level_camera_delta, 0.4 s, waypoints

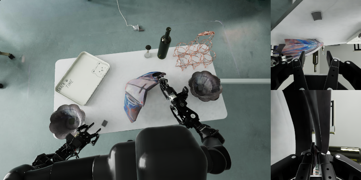R 149 1063 427, -41 31 86, -3 -95 32, 7. L -249 1039 101, 54 50 68, -79 2 61, 53. Camera 1166, -1 95 31, 100 1 0

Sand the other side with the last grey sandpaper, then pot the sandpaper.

R504513496502500499493 L508560495491486506501
